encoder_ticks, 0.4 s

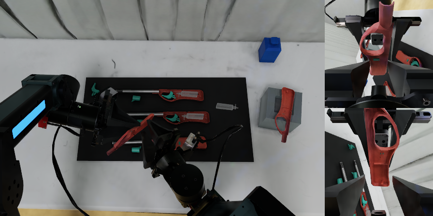R joints 44 118 34 74 9 120, 355 54 160, 81 56 -18, 40 -30 87, 46. L joints 0 127 82 -63 72 -6, 354 85 172, -10 -95 -30, -39 31 -87, 29. Camera 140 -6 853, 36 4 -93, 4 -100 -2
2548,3385,2430,2890,2153,3412,46,2044,3492,2979,1335,2864,1982,29

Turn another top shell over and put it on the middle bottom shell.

2472,3261,2336,2801,2120,3288,46,2030,3583,3150,1264,2776,2167,18
